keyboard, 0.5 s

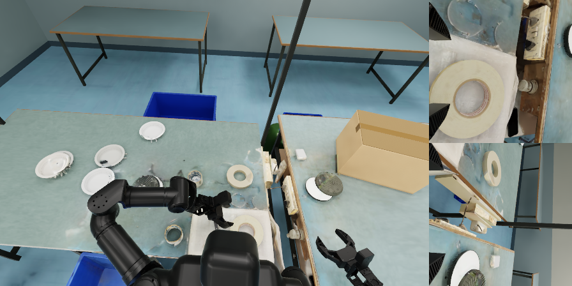R 512 946 298, -30 27 92, 95 -1 31, 94. L 103 987 380, 67 74 7, 11 -1 -99, 79. Camera 1087, 2 76 65, 100 -3 0

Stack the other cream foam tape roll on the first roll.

L> a88 r59 s11
